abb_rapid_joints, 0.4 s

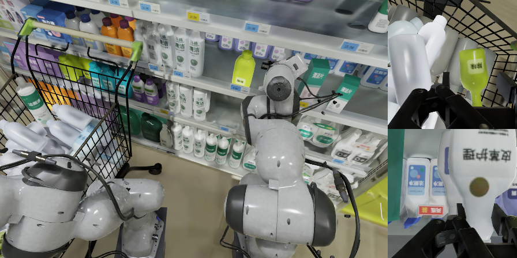R joints -26 -45 19 -159 -5 180 18, 501 -314 503, 86 -29 -41, 31 95 -1, 38. L joints 0 -33 67 -97 31 60 -29, -52 663 463, -17 -37 -91, -98 -5 20, 66. Camera -311 16 1141, 60 1 -80, 2 -100 0
T_ROB_R: MoveAbsJ [-25.7,-45.2,18.8,-159.1,-5.2,180.2,17.9], vmax, fine, tool0;
T_ROB_R: g_MoveTo 38.1;
T_ROB_L: MoveAbsJ [0.3,-32.9,67.1,-96.7,31.0,59.8,-29.0], vmax, fine, tool0;
T_ROB_L: g_MoveTo 65.6;

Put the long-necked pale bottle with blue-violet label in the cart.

T_ROB_R: MoveAbsJ [-20.8,-58.3,16.9,-164.1,-4.4,172.8,18.9], vmax, fine, tool0;
T_ROB_R: g_MoveTo 0.4;
T_ROB_L: MoveAbsJ [8.0,-39.4,48.8,-106.1,28.2,58.1,-32.5], vmax, fine, tool0;
T_ROB_L: g_MoveTo 65.9;
